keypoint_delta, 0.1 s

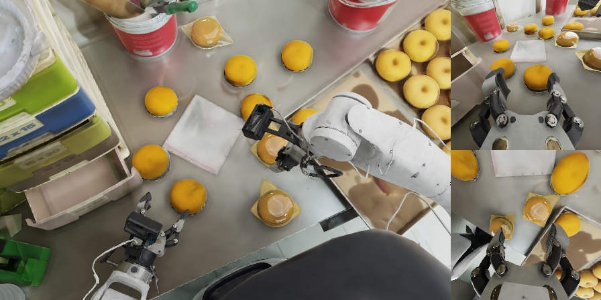R 127 889 259, -30 95 10, 47 6 88, 91. L -131 924 145, 35 20 91, 92 10 -38, 80. Camera 1001, 0 96 28, 100 0 0

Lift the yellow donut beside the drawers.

R500499501505502505500499497 L505505503518503485505500503
